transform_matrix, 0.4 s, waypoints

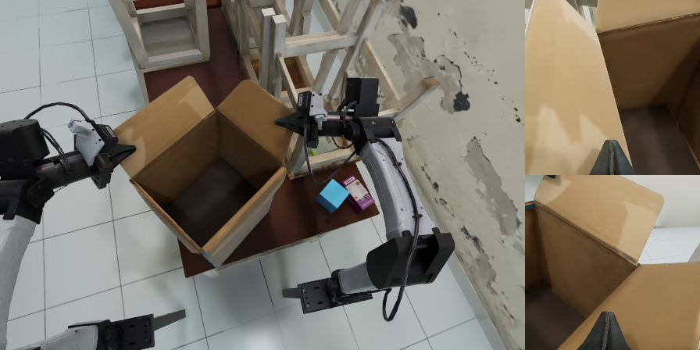R 393 -187 514, 34 90 -27, 93 -28 23, 0. L 379 158 500, 47 -76 -45, -87 -49 -8, 0. Camera 46 -36 1065, 37 -14 -92, -18 -98 7
right matrix: -0.126 0.932 0.339 0.393 0.331 -0.283 0.900 -0.187 0.935 0.225 -0.273 0.514; gripper: 0.000
left matrix: 0.156 -0.870 0.467 0.379 -0.435 -0.485 -0.758 0.158 0.887 -0.085 -0.455 0.500; gripper: 0.000

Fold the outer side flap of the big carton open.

right matrix: -0.048 0.932 0.360 0.400 0.353 -0.322 0.879 -0.200 0.934 0.169 -0.314 0.487
left matrix: 0.121 -0.862 0.493 0.382 -0.427 -0.493 -0.758 0.162 0.896 -0.118 -0.428 0.510
